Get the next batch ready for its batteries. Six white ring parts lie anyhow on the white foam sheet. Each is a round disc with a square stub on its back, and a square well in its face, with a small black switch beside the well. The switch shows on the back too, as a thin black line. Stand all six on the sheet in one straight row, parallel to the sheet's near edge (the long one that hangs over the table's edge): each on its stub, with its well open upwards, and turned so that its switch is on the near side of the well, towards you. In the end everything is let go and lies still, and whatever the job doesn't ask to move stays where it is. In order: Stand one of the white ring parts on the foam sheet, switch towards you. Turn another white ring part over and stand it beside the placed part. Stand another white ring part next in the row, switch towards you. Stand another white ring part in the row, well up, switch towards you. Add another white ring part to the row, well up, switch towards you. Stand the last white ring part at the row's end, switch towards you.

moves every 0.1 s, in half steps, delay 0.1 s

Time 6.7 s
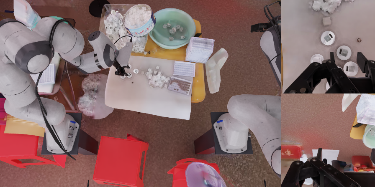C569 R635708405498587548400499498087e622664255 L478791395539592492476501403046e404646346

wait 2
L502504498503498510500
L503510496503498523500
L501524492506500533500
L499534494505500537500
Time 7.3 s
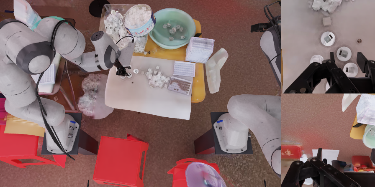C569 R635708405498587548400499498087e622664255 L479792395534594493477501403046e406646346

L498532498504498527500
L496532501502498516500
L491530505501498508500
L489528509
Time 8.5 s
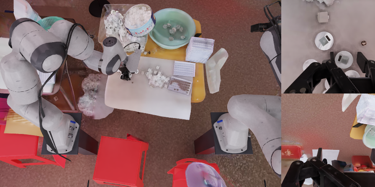C569 R635708405498587548400499498087e622664255 L480802393521598495478500402046e413650350

L491502507
L491502507
L491502507
L491502507
L489502507
L489502507
L491502505
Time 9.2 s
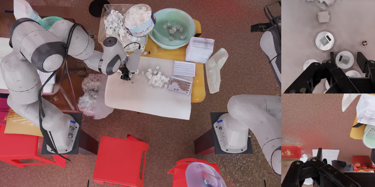C569 R635708405498587548400499498087e622664255 L480802393521598495478500403046e413651350

L494502503
L494502501
L494502501
L496500501
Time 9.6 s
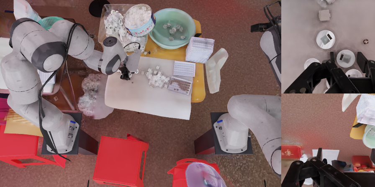C569 R635708405498587548400499498087e622664255 L480802394521598495477500403046e413651350

hold
hold
hold
L498500500498500502460
L498500500498500502460
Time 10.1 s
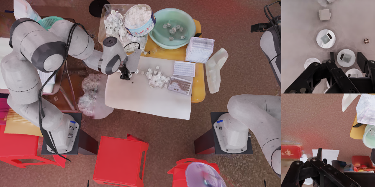C569 R635708405498587548400499498087e622664255 L479802394520598496477500403045e413651350

L498500498498500502460
L498500498498502502468
L499500496498502502468
L499500496498500500468
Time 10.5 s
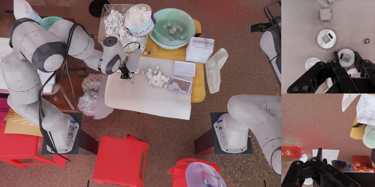C569 R635708405498587548400499498087e622664255 L479802394520598496477501403032e413650350

L497500496
L496500497
L496500497
L496500497
L496488497
L496476497
L497454496498504502490
L495434495500510502490
L491426493504524503490
L485428490505538505490
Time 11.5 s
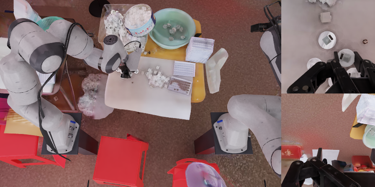C569 R635708405498587548400499498087e622664255 L481797395520598495474501403033e412649348

L476450483507548507490
L469468478509554507490
L463484475509558507490
L461490473507558507490
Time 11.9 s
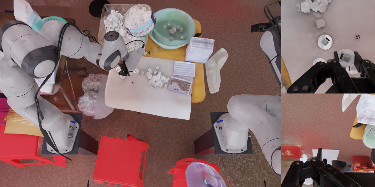C569 R635708405498587548400499498087e622664255 L480792394517598496455504411033e409646343

L462492471507560507490
L463490473507560507490
L463488473505560507490
L463488475505560509490
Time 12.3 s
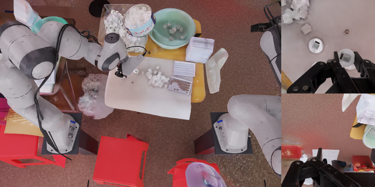C569 R635708405498587548400499498087e622664255 L476793391512599495429505430033e408645342

L463486475505560509490
L463486477505560507490
L461488475503560506490
L461488477503560506490
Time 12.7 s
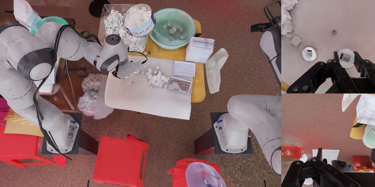C569 R635708405498587548400499498087e622664255 L474792388508600495414505450033e407644340

L459488476503560508490
L461488477503560508490
L461488477503560508490
L461488477501560508490
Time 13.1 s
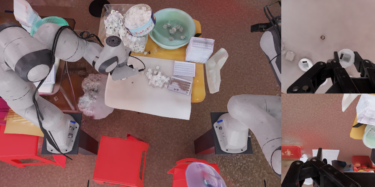C569 R635708405498587548400499498087e622664255 L471793386504600495403503476033e406644339

L461488477501560508490
L461488477499560508490
L461488477499560508490
L461488477499562508490
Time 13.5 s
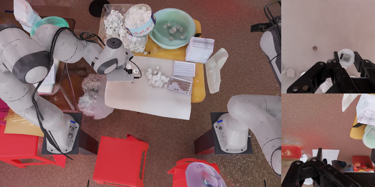C569 R635708405498587548400499498087e622664255 L468793383500600495400500505033e406643337

L461488479499562508490
L461488479499560508490
L461488479497560508490
L461490479497560510490
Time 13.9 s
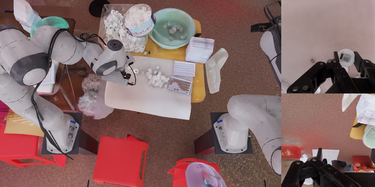C569 R635708405498587548400499498087e622664255 L465793381495600495406497533033e405642336

L461490479497560510490
L461490479495560509490
L461490479495560509490
L458488480493560507490
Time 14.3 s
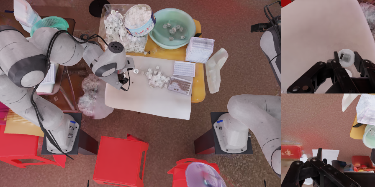C569 R635708405498587548400499498087e622664255 L462793378490599495421495562033e404642334

L458488480493560507490
L458488480493560509490
L459490478493560509490
L461490479493560509490
